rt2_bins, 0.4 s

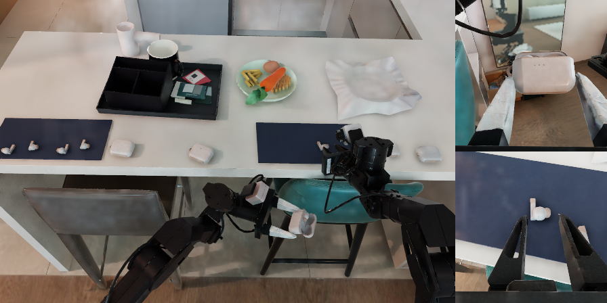R 581 -241 40, 87 25 -43, 28 -96 1, 33. L 371 -136 23, -29 -95 9, -96 29 -1, 59. Camera 5 15 751, 61 2 -79, 6 -100 2

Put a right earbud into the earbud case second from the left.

0 140 131 113 128 128 128 168 128 128 128 128 128 128 207
